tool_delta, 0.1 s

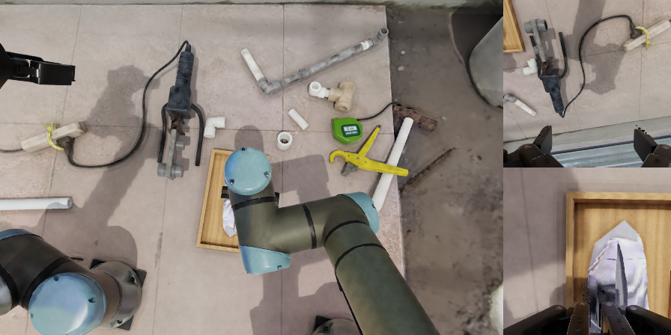R -3 837 126, 0 100 0, -99 0 12, 9. L -322 487 282, 9 89 45, -98 -2 22, 88. Camera 885, 0 97 24, 100 0 0

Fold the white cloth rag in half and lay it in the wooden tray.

R500500500500500500517
